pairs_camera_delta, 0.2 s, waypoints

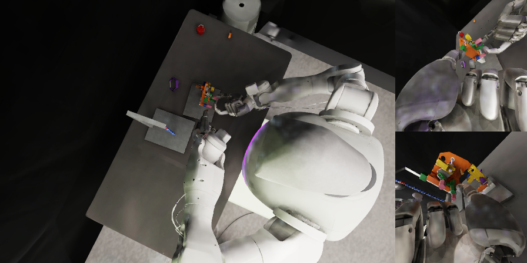R 85 -139 970, -93 -33 -16, 28 -92 26, 23, tips -51 -71 198, -48 -100 197, -29 -70 100, -9 -76 95, 8 -85 85. L 36 -73 870, 28 -87 40, -9 39 91, 23, tips -45 81 193, -43 110 192, -23 78 97, -4 79 90, 17 85 83. Camera 1089, 0 -9 -100

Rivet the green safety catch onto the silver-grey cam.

R: position x=-2 y=-1 z=+0 rotation rx=-0.1 ry=+0.1 rz=+0.0 grip=+2 thumb thumb_x=+0 thumb_y=-1 thumb_z=+0 index index_x=+0 index_y=+1 index_z=+0 | L: position x=+0 y=+0 z=+0 grip=+2 thumb thumb_x=+0 thumb_y=+1 thumb_z=+0 index index_x=+0 index_y=+0 index_z=+0 middle middle_x=+0 middle_y=+0 middle_z=+0
